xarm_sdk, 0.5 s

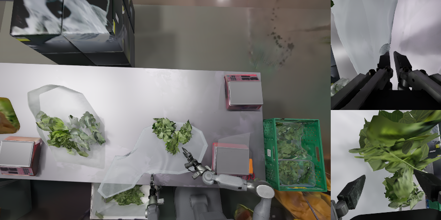R 598 186 96, 66 52 -53, 56 13 82, 87. L 399 472 21, 74 2 -67, -67 -2 -74, 10. Camera 780 316 1458, 13 -1 -99, -9 -100 0
right.set_servo_cartesian([597.8, 185.9, 96.4, 122.9, -12.0, 120.7])
right.set_gripper_position(839)
left.set_servo_cartesian([398.9, 471.8, 20.7, -132.1, 0.0, -88.5])
left.set_gripper_position(93)

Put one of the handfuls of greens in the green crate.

right.set_servo_cartesian([627.7, 221.7, 92.7, 125.3, -11.4, 118.6])
right.set_gripper_position(846)
left.set_servo_cartesian([399.0, 471.8, 20.8, -132.1, 0.1, -88.5])
left.set_gripper_position(0)
